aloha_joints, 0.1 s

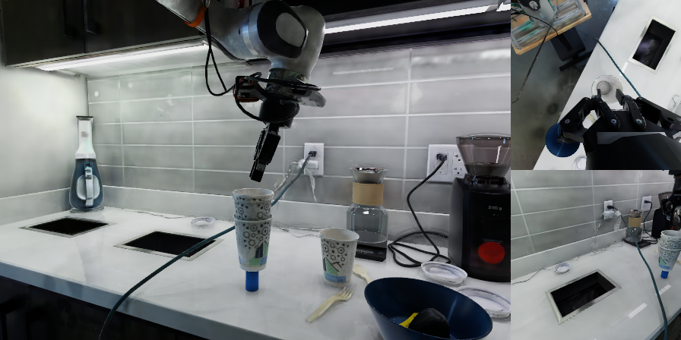R joints 3 18 4 -86 8 89 34, 576 112 255, -29 14 -95, 45 89 -1, 37. Camera 254 -402 327, 52 85 -10, 85 -53 0
[0.050, 0.319, 0.078, -1.495, 0.139, 1.546, 0.598, 0.44]

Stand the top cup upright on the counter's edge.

[0.052, 0.309, 0.079, -1.544, 0.139, 1.593, 0.597, 0.43]
